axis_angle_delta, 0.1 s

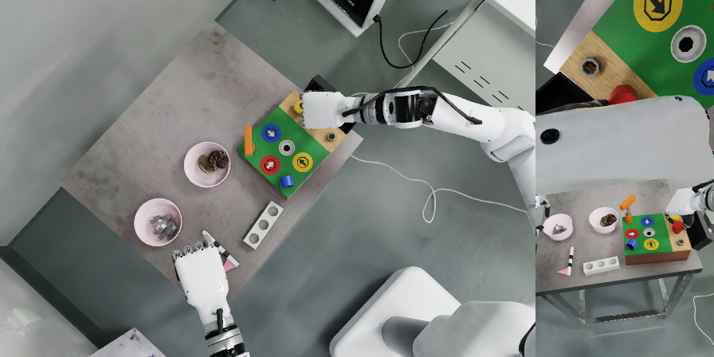R 571 -140 99, 0 1 -100, 67 74 1, 31, tips -39 124 190, -45 173 208, -50 121 152, -70 125 143, -91 131 136. L 509 250 205, 41 -23 -88, 76 -45 47, 25, tips 22 98 202, 22 159 213, 33 118 159, 55 122 155, 77 127 151. Camera 441 145 1001, 12 -11 -99, -69 -73 0

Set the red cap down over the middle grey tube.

right position: 0.0 -0.1 -0.8; rotation: -0.61 0.66 -0.44 0.4; gripper: 0.0; thumb: 0.0 0.0 0.0; index: 0.0 0.0 0.0
left position: 0.0 0.0 0.0; rotation: 0.19 0.05 0.98 0.1; gripper: 3.0; thumb: 0.0 0.1 0.0; index: 0.0 -0.1 0.0
